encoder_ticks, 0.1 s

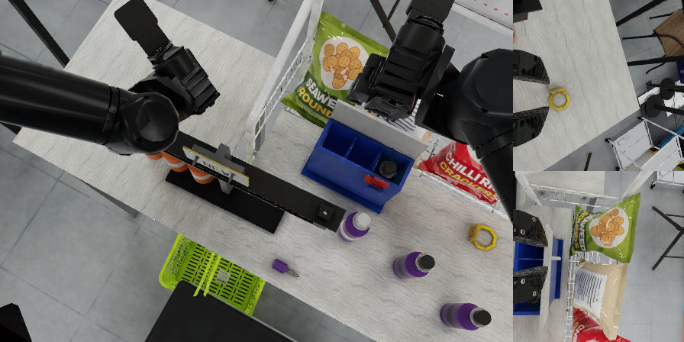R joints -97 -14 88 -63 -165 41 -78, 564 3 265, 24 4 -97, 4 -100 -3, 28. L joints 67 131 43 -119 162 -54 69, 500 362 171, 31 47 -83, 90 -43 10, 33. Camera 208 27 975, 23 12 -96, 46 -89 0
947,1888,3054,1330,175,2520,1157,28,2807,3538,2540,697,3897,1428,2830,33

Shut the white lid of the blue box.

947,1920,3064,1376,168,2497,1137,28,2807,3538,2540,697,3897,1428,2830,32
